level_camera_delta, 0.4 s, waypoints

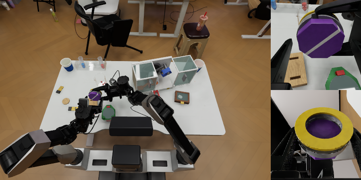R -220 726 398, -99 9 -11, 11 97 -22, 72. L -228 721 370, 10 21 97, 99 -7 -9, 85. Camera 896, 1 86 51, 100 -1 0

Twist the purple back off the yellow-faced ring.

R500500501500500500484 L499503504500499500460
